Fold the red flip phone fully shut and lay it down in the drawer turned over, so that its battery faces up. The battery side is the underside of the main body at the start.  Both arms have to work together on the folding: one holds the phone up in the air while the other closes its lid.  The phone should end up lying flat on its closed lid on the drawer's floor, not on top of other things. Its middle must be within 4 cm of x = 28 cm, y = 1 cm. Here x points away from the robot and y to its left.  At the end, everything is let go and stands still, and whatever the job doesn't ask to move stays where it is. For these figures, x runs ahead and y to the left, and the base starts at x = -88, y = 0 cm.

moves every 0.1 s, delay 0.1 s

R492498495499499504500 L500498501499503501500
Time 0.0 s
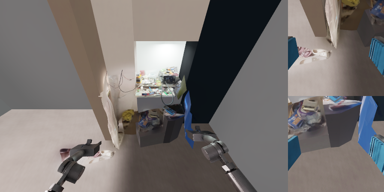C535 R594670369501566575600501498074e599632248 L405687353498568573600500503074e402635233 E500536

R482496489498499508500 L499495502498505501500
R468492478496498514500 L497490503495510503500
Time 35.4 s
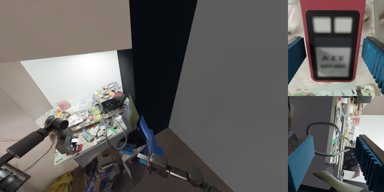C535 R492668319411521541480402509044e595634237 L370687341499600500536500407058e368604277 E500536

hold
L500494500
L500489500
L500479500
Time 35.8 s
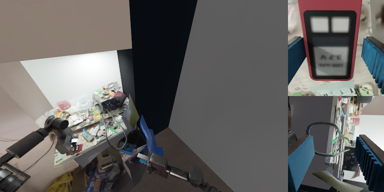C535 R492668319411521541480402509044e595634237 L370685340499600499535500406058e367604277 E500536

L500470500
L502466501500500500516
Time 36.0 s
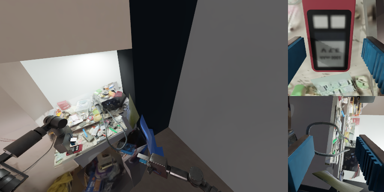C535 R492668319411521541480402509044e595634237 L370680340499600499535500406058e366602277 E500536

L504464502500500500516
L504465503
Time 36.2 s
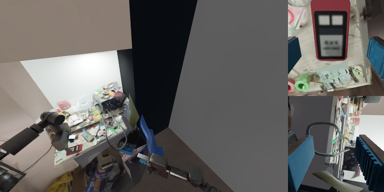C535 R492668319411521541480402509044e595634237 L371672340499600499535499406073e365600278 E500536

L505468503
L504477502
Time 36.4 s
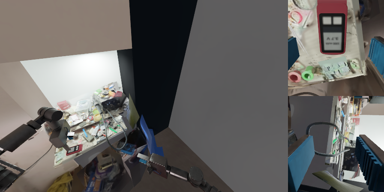C535 R492668319411521541480402509044e595634237 L372665341499600499535499406073e364598279 E500536

L503485502
L501493500
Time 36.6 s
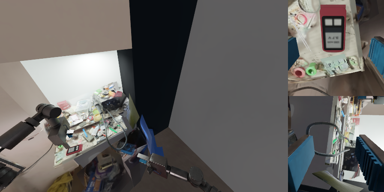C535 R492668319411521541480402509044e595634237 L373661341499600499535500406073e364597280 E500536

L500498500
hold
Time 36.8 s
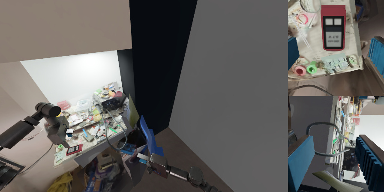C535 R492668319411521541480402509044e595634237 L373661341499600499535500406073e364596280 E500536

hold
hold
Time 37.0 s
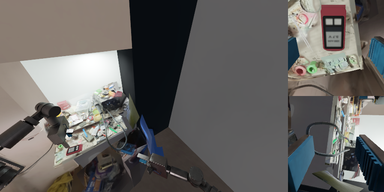C535 R492668319411521541480402509044e595634237 L373661341499600499535500406073e364596280 E500536

hold
hold
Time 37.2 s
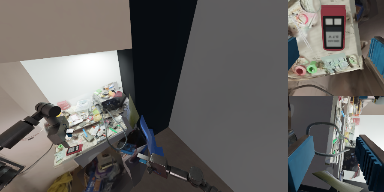C535 R492668319411521541480402509044e595634237 L373661341499600499535500406073e364596280 E500536

hold
hold
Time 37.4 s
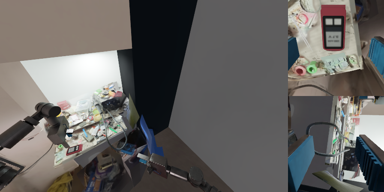C535 R492668319411521541480402509044e595634237 L373661341499600499535500406073e364596280 E500536

hold
hold
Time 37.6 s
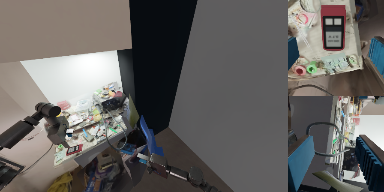C535 R492668319411521541480402509044e595634237 L373661341499600499535500406073e364596280 E500536

hold
hold
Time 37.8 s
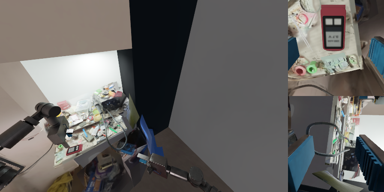C535 R492668319411521541480402509044e595634237 L373661341499600499535500406073e364596280 E500536

hold
hold
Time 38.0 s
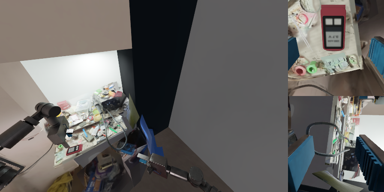C535 R492668319411521541480402509044e595634237 L373661341499600499535500406073e364596280 E500536

done
